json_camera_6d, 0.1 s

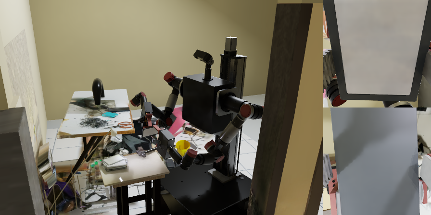R -71 125 1612, 17 69 -70, -18 72 67, 70. L -40 139 1612, -53 -52 67, 14 -83 -53, 66. Base. Head -11 53. Camera 904, 0 -94 -34
{"right": {"position": [-0.071, 0.125, 1.612], "rotation": [-0.968, -0.014, -0.252, -0.184, 0.721, 0.668], "gripper": 0.070}, "left": {"position": [-0.040, 0.139, 1.612], "rotation": [-0.839, 0.186, -0.512, 0.141, -0.834, -0.534], "gripper": 0.066}, "base": [0.000, 0.000, 0.000], "head": [-0.201, 0.918]}

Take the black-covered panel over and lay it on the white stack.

{"right": {"position": [-0.071, 0.128, 1.613], "rotation": [-0.968, -0.013, -0.251, -0.183, 0.721, 0.669], "gripper": 0.070}, "left": {"position": [-0.040, 0.139, 1.612], "rotation": [-0.839, 0.185, -0.512, 0.142, -0.834, -0.534], "gripper": 0.055}, "base": [0.000, 0.000, 0.000], "head": [-0.199, 0.917]}
